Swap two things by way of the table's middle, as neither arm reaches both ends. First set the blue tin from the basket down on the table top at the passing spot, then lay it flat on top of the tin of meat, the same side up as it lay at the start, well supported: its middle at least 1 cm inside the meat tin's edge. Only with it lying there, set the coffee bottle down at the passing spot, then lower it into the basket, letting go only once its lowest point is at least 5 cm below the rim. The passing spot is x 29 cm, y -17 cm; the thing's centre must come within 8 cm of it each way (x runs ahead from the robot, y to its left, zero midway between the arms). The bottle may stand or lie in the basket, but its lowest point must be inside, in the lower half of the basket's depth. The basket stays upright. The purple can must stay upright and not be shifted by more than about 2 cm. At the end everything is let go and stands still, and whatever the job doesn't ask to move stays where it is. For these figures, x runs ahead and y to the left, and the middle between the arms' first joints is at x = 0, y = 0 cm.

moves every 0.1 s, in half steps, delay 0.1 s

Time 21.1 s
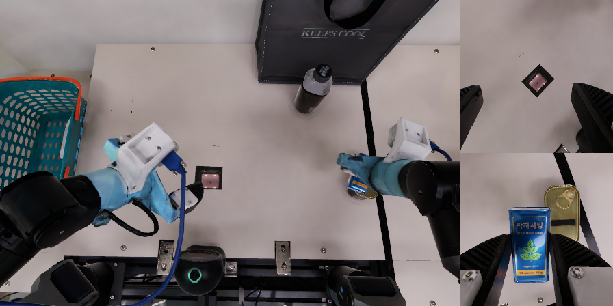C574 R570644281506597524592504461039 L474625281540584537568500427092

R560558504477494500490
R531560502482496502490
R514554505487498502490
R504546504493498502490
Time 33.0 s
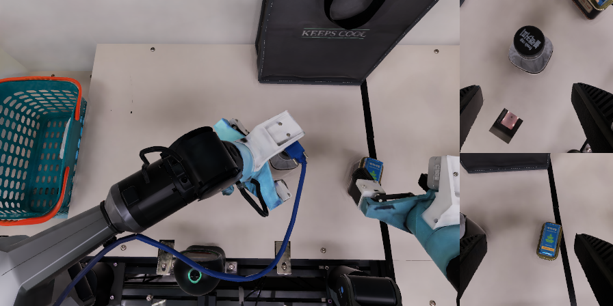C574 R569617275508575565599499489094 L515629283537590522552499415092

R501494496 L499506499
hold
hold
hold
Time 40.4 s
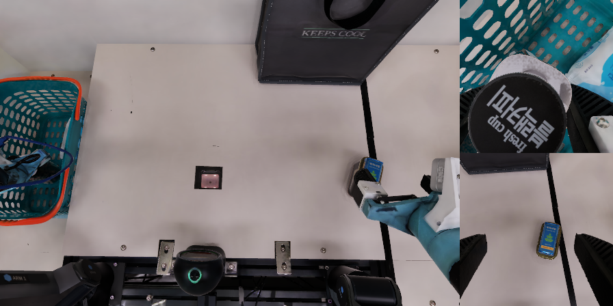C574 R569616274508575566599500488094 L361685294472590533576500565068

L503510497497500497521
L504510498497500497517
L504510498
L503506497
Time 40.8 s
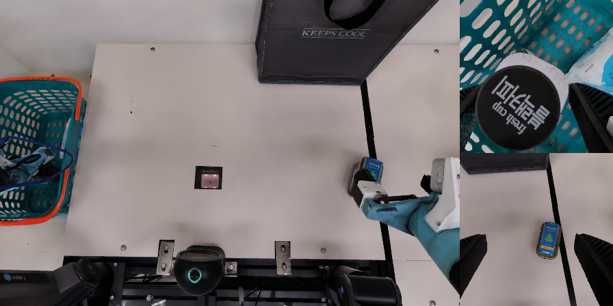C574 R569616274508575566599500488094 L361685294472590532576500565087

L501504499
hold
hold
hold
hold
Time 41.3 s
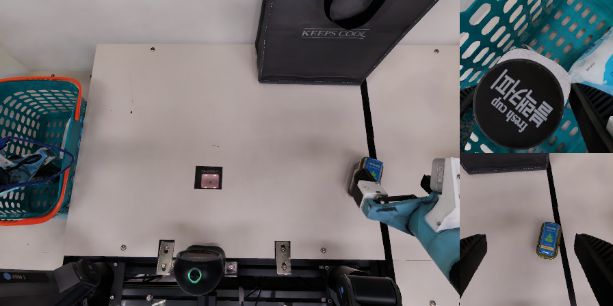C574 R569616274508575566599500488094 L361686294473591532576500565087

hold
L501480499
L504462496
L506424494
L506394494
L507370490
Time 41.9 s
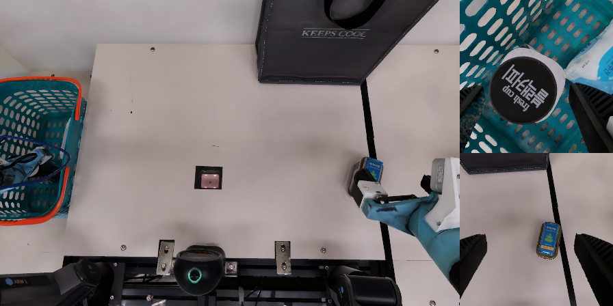C574 R569616274508575566599500488094 L362680293474591531576500565087

L511360486
L517362480
L522370477
L524388475
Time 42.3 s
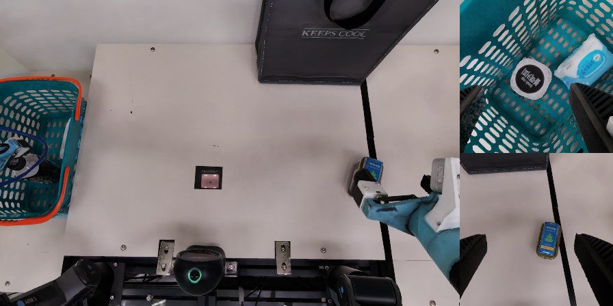C574 R569616274508575566599500488094 L363658291473591532576500565087

L522402477
L519422480
L515436484
L510460490
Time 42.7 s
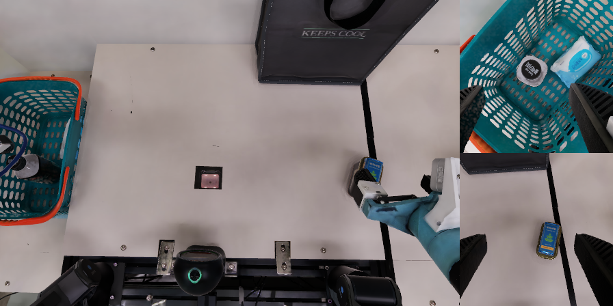C574 R569616274508575566599500488094 L366643288473591531576500565087

L506476494
L503486497
L503488497
L501488499
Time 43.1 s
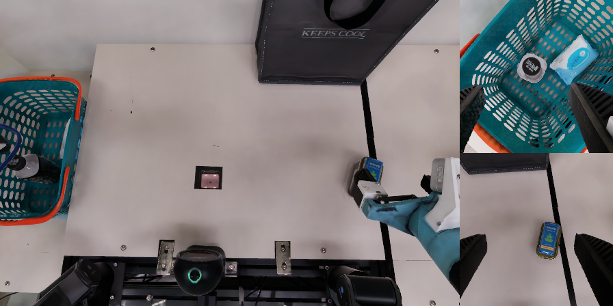C574 R569616274508575566599500488094 L367640287474592531576500565087

L501488499
L500492500
L500496500
hold
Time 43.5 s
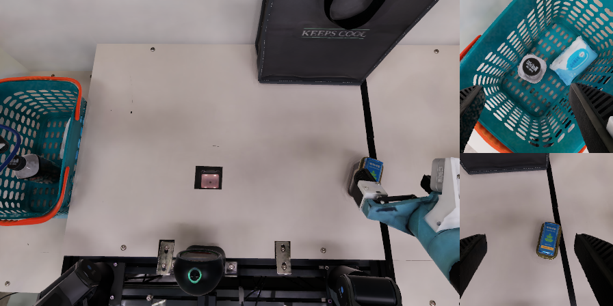C574 R569616274508575566599500488094 L367639287473591531576500565087

hold
hold
hold
hold
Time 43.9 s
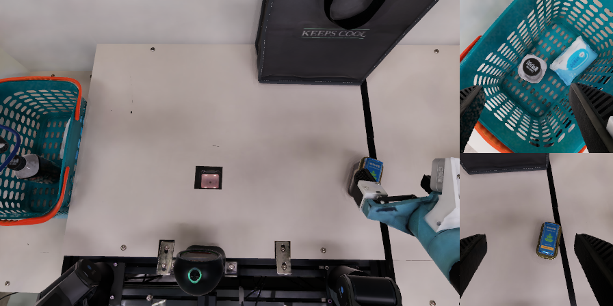C574 R569616274508575566599500488094 L367639287473591532576500565087

hold
hold
hold
hold
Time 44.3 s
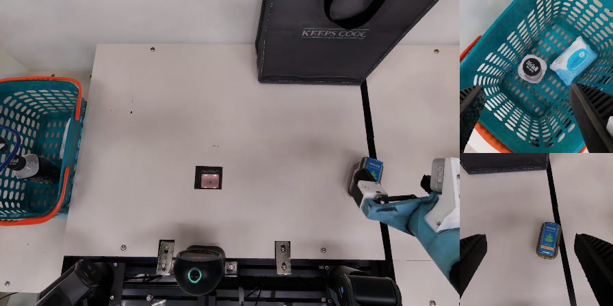C574 R569616274508575566599500488094 L367639287473591532576500565087

hold
hold
hold
hold
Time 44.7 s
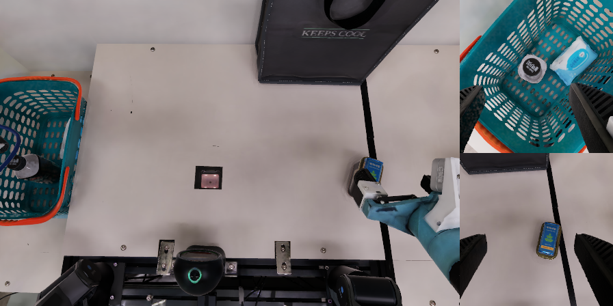C574 R569616274508575566599500488094 L367639287473591532576500565087

done
